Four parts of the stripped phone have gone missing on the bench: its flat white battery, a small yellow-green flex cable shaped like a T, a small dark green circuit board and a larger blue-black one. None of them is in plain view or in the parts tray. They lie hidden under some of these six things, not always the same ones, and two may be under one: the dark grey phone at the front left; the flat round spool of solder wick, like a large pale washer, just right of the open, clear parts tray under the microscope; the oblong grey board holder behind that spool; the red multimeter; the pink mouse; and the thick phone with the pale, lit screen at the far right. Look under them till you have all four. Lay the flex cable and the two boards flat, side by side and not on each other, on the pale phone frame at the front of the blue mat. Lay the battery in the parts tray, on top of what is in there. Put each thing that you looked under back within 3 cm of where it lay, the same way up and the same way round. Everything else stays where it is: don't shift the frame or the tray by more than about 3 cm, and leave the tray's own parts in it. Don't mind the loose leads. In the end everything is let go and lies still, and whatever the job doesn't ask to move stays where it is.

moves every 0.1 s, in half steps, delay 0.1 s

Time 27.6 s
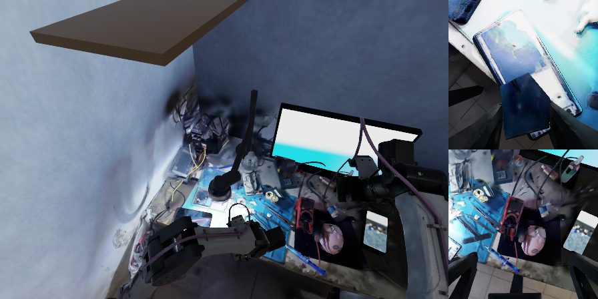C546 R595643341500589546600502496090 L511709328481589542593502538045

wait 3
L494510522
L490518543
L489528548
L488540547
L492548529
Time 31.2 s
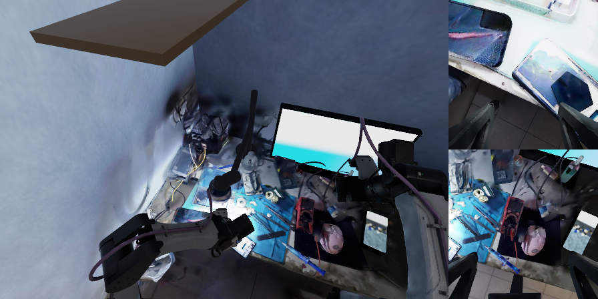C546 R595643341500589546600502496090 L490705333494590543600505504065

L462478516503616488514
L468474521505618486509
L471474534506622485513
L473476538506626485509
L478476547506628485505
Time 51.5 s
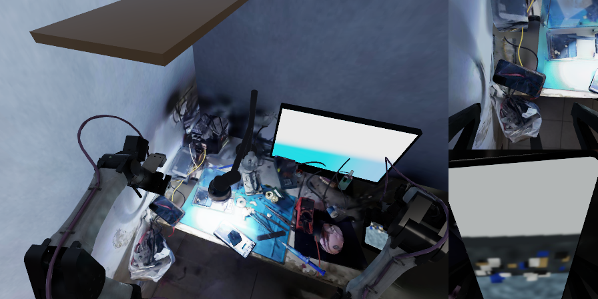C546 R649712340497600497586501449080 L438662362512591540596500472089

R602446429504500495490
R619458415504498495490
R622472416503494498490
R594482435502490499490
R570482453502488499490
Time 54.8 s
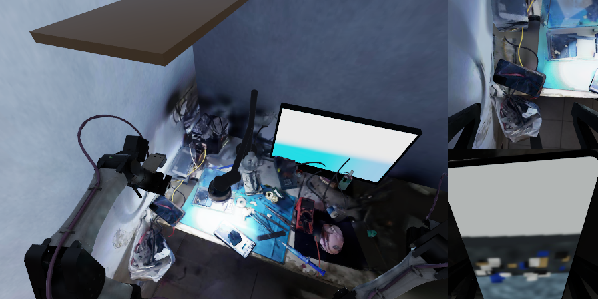C546 R679709320502600500586499449080 L438662362512591540596500472089

R492540496496502508490
R492540496496502508490
R492536496498502507490
R495526496
R496512498
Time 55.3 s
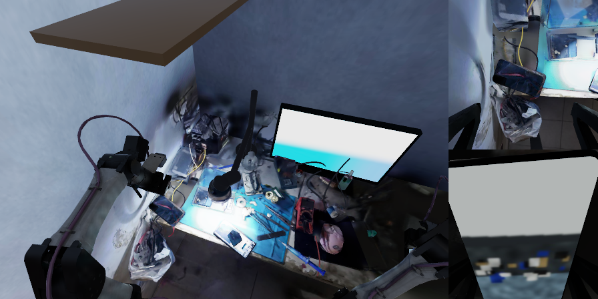C546 R678713320499600499586500449080 L438662362512591540596500472089

hold
hold
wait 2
R497506500
R494514499
R496516498
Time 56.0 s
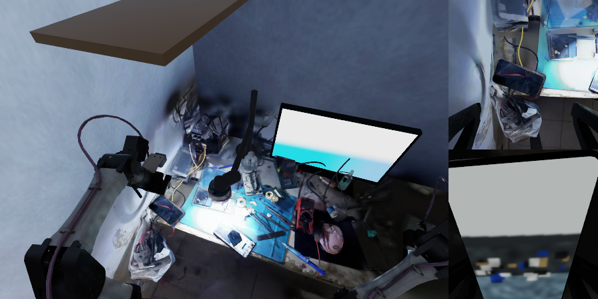C546 R678715320499600499586501449080 L438662362512591540596500472089

R499514498
R501510502500500500514
R502508503500498500511
R501506502500498500509
R500506500
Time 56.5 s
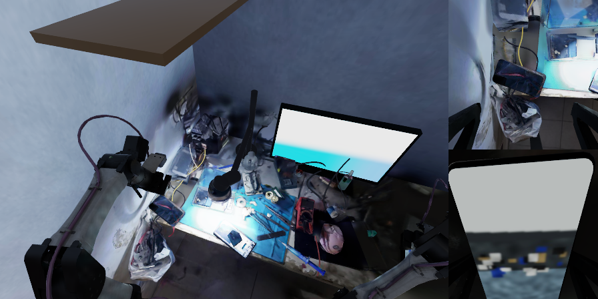C546 R677716319499600499586501449089 L438662362512591540596500472089

R500506500
R500506500
R499506498
R499506498
R497506500
R497506500
R497504500
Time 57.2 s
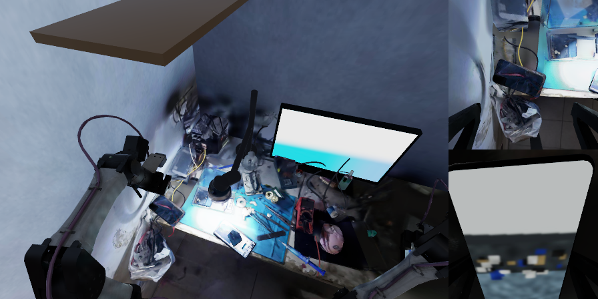C546 R677717320499600499586500449089 L438662362512591540596500472089

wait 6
R500462500
R500424500
R495386504503498498500
R493356510506496495500
R451378532520482487500
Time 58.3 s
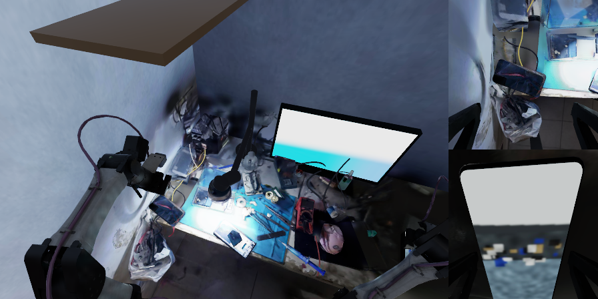C546 R677711320497600498586501449089 L438662362512591540596500472089

R414410555536470481500
R386458571546460481480
R396488588553456478480
R424506595550460477473
R437510595546462478483
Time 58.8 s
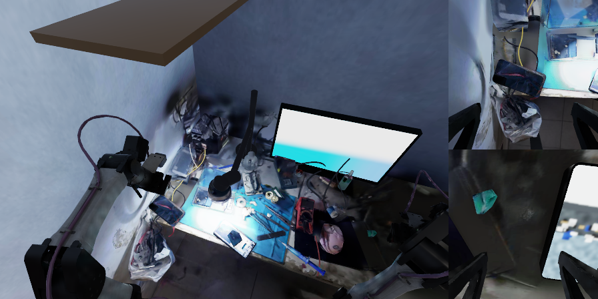C546 R656704326500599515594505467066 L438662362512591540596500472089

R468510581536472481491
R492512563528482484500
R515496544521492484500
R518488531516496488500
R514486522513498490500
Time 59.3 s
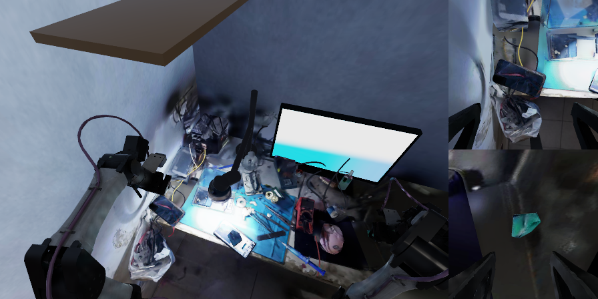C546 R647711335501596528598504482054 L438662362512591540596500472089

R508486517509498496500
R504488512508498497500
R504486512508498497500
R504486512508498497500
R504488509
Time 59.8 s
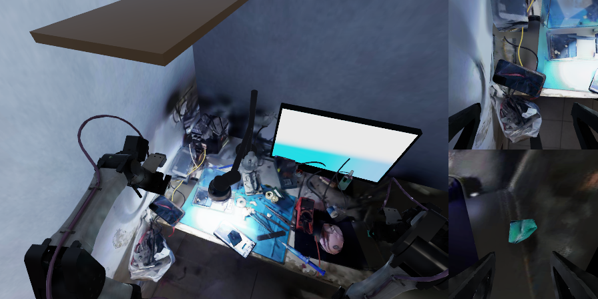C546 R648711336503595530598503483054 L438662362512591540596500472089

R502488506
R502490503
R503490500
R503492500
R502494499
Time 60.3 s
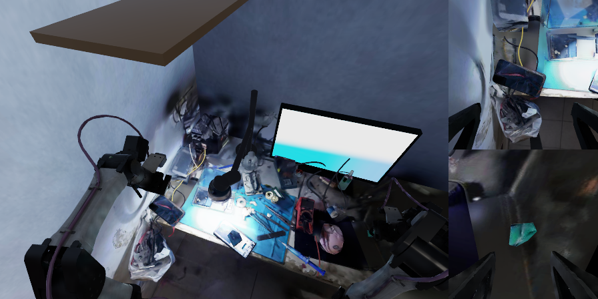C546 R648710337503595532599502484054 L438662362512591540596500472089

R502498499
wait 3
R499520518498496501500
R497538540498490501500
R499552538498490501500
R502560529498494501500
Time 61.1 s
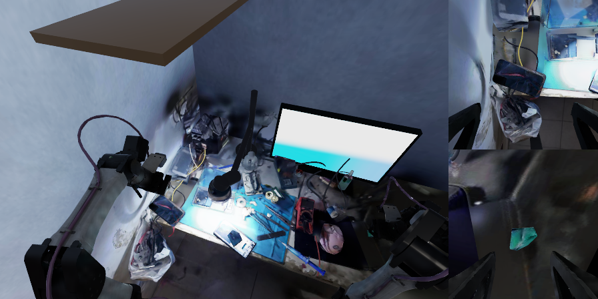C546 R648711339503594533599502486054 L438662362512591540596500472089

R505552514
R506546508
R500538503
R494534499
R493528498
